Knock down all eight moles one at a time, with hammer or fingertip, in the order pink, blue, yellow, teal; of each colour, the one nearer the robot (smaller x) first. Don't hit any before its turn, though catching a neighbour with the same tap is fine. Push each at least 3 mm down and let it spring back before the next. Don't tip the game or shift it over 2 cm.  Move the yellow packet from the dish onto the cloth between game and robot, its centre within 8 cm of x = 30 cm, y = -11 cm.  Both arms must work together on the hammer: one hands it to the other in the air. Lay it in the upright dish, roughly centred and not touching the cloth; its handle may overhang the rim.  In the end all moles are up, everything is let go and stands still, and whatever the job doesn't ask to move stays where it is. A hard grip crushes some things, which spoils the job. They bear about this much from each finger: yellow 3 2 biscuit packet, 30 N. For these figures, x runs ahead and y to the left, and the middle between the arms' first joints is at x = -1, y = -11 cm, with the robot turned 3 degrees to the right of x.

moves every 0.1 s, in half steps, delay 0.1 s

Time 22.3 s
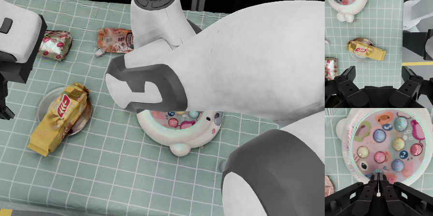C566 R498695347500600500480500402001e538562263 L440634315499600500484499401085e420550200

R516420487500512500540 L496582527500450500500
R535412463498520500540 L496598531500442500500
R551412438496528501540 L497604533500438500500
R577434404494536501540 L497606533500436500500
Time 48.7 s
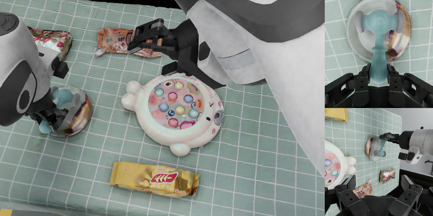C566 R492648339430571510430429511084e545544231 L433695325496599488594500467028e428545258

L504510514
L506510511
L505510509
L505510505
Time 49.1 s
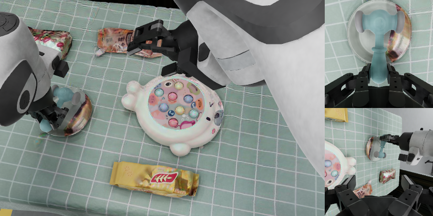C566 R492648339430571510430429511084e545544231 L433696326496599489594500467028e428545258

L503508504
L500504502
hold
hold
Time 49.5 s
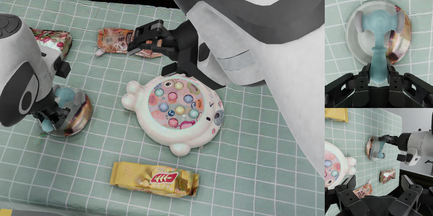C566 R492648339430571510430429511084e545544231 L434697326496599490594500466028e428546260

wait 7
L502508502500496502490
L505518503500492502490
L507528505500494500490
L507538503
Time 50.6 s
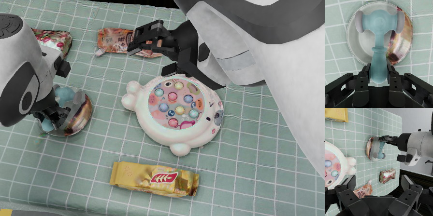C566 R492648339430571510430429511084e545544231 L434697327496599490595501468028e428546260

R499500504 L507538503
R499498504 L505536503
L503528506
L501518506
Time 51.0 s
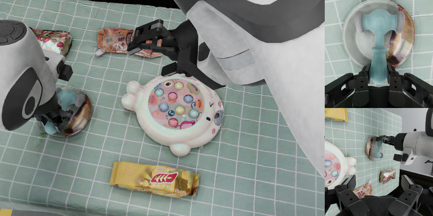C566 R492648339430571510430429511084e545544231 L434702326496599490595500469028e428547265

L501512506500498500531
L499508506500498500531
L499506506500500502531
L499506504500500500522
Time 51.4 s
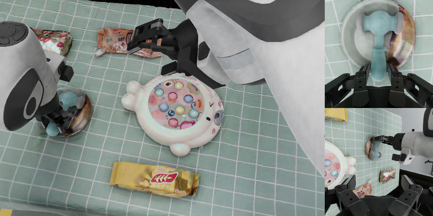C566 R492648339430571510430429511084e545544231 L434703327497599490595500470040e428548266

L501506504500500500513
L500506502
L502504500
hold
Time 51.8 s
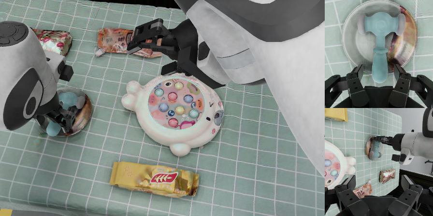C566 R492648339430571510430429511084e545544231 L434703327496599490595500470058e428548267

hold
hold
hold
hold
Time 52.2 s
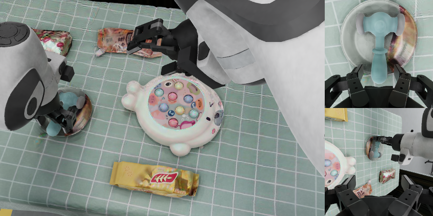C566 R492648339430571510430429511084e545544231 L434704327496599490595500469058e428548267

hold
L500478500
L500458502
L501418504
L502384500
L504362497
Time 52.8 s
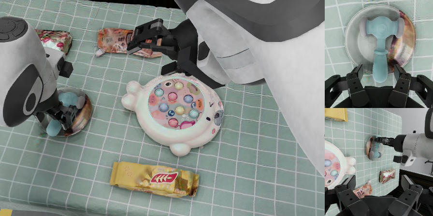C566 R492648339430571510430429511084e545544231 L434700329496599490596501471058e428547264

L505354493
L506376487
L506402483
L505440481
